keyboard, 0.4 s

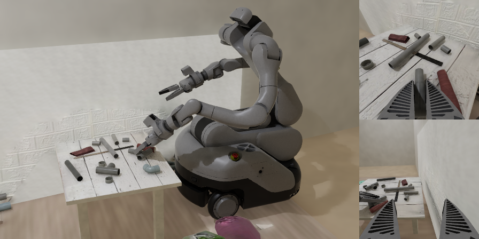R -87 628 2106, -87 37 -32, -33 2 94, 119. L -204 808 1770, -64 68 36, 49 -1 87, 27. Camera 835, 0 34 94, 100 0 0

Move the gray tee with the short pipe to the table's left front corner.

L> d21 r55 s35 q8 x7
